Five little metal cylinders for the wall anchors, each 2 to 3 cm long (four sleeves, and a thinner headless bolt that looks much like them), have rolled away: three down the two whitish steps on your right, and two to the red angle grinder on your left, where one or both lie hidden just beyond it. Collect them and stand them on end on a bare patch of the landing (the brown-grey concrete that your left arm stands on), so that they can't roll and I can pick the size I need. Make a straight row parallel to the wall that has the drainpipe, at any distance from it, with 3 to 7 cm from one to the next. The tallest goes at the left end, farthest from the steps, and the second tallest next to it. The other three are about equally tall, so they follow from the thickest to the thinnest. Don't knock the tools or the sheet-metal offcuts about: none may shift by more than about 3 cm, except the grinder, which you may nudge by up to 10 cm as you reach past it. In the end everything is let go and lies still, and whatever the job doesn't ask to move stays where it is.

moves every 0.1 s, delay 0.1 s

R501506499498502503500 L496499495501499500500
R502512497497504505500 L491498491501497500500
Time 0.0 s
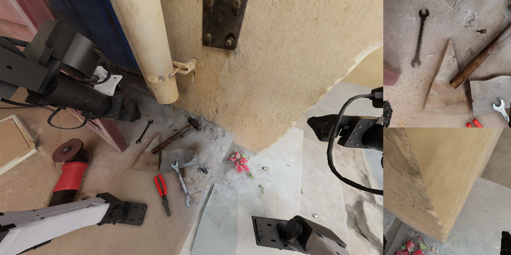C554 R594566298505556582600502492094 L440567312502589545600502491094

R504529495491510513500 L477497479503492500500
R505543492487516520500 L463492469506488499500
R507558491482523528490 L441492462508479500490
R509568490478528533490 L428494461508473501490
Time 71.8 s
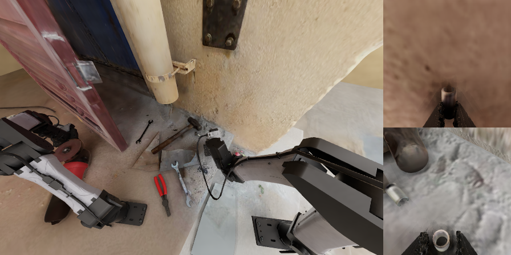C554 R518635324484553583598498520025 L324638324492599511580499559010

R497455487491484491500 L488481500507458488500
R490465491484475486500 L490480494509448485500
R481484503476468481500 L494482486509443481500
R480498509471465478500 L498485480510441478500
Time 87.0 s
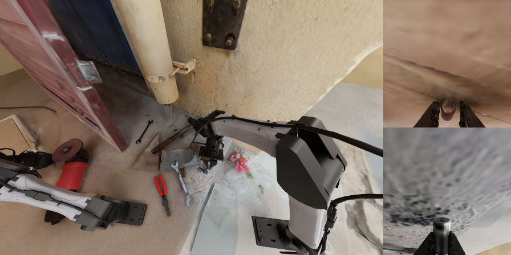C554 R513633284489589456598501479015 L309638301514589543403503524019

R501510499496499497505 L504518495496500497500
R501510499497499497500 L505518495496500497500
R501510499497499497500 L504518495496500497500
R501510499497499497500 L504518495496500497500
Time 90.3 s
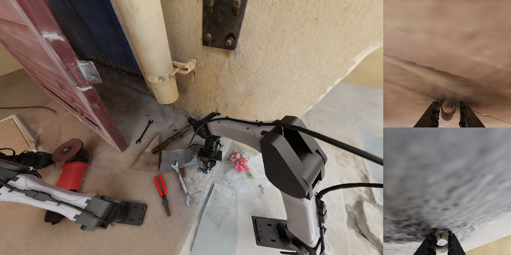C554 R513636284493587452597496478013 L309638301514589543403503524019

R495468540540500496500 L504518495496500497500
R492472550547500496500 L504518495496500497500
R493479555549501495500 L504517495496500497500
R493480562550502495500 L505518495496500497500
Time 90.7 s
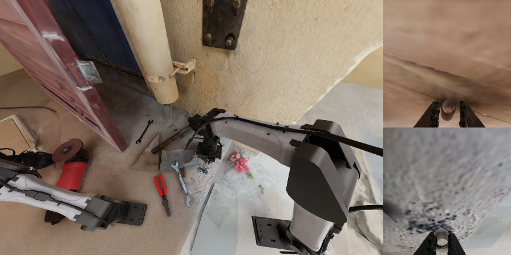C554 R512629291497598479598499478013 L309638301514589543403503524019

R491476569553503495500 L504518495496500497500
R488468574556504497500 L504518495496500497500
R485461575558504499500 L505518495496500497500
R484454575559506500500 L504518495496500497500
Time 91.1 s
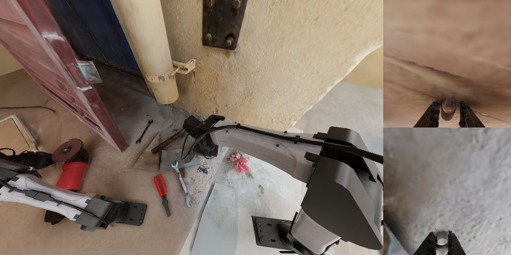C554 R510629304504598519598500479013 L309638301514589543403503524019

R484448574559507501500 L504518495496500497500
R484444569558508502500 L505518495496500497500
R486442563556509502500 L504518495496500497500
R490453551548509501500 L504518495496500497500
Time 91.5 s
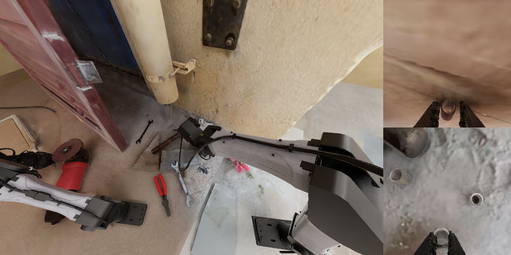C554 R507626319509581558597506478013 L309638301514589543403503524019

R493466540541509501500 L504518495496500497500
R497480528530507500500 L504518495496500497500
R498491520522505500500 L504518495496500497500
R503495510513503496500 L504518495496500497500
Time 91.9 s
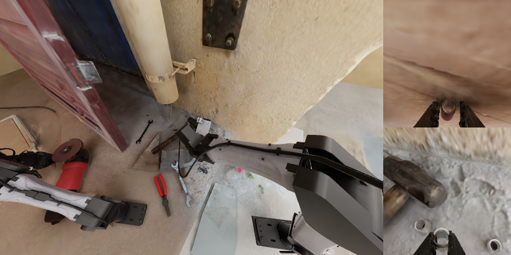C554 R506622328512561579596512476013 L309638301514589543403503524019

R508496503507503492500 L505518495496500497500
R507493502505502493500 L505518495496500497500
R505492502505502494500 L505518495496500497500
R504492502505502495500 L504518495496500497500
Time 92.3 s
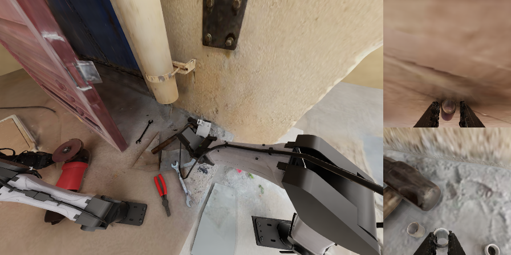C554 R507624328514559580596511475013 L309638301514589543403503524019

R503492503506502495500 L505518495496500497500
R503491503506502496500 L505518495496500497500
R502491504506502496500 L504517495496500497500
R502491503506502496500 L505518495496500497500
R502491503506501496500 L505518495496500497500
R502491504506501496500 L504518495496500497500
R502491504506502496500 L504518495496500497500
R502491504506502496500 L504518495496500497500
R502491504506502496500 L505518495496500497500
R502491504506502496500 L504518495496500497500
R502491504506502496500 L505518495496500497500
R502491504506502496500 L504517495496500497500
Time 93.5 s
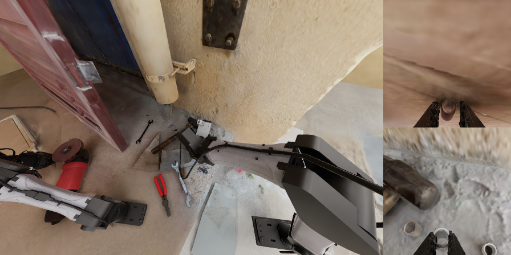C554 R507624328515559580596509475013 L309638301514589543403503524019

R501491504506501497500 L505518495496500497500
R500492504505501499500 L504518495496500497500
R499493504504501500500 L504518495496500497500
R498494503503500501500 L504518495496500497500
